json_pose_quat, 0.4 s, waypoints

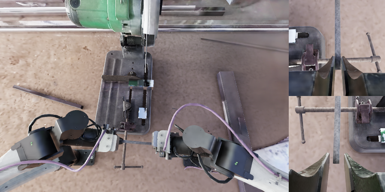R 61 -70 176, 4 86 -51, 100 -5 -1, 23. L 71 62 187, -7 -86 -51, -100 7 1, 10. Camera 56 -31 738, 33 1 -94, 1 -100 -1
{"right": {"position": [0.061, -0.070, 0.176], "rotation": [0.341, -0.633, -0.597, -0.356], "gripper": 0.023}, "left": {"position": [0.071, 0.062, 0.187], "rotation": [0.367, 0.593, -0.634, 0.333], "gripper": 0.010}}

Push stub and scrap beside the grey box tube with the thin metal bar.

{"right": {"position": [0.063, -0.068, 0.185], "rotation": [0.344, -0.633, -0.591, -0.363], "gripper": 0.024}, "left": {"position": [0.073, 0.061, 0.189], "rotation": [0.368, 0.594, -0.631, 0.338], "gripper": 0.000}}
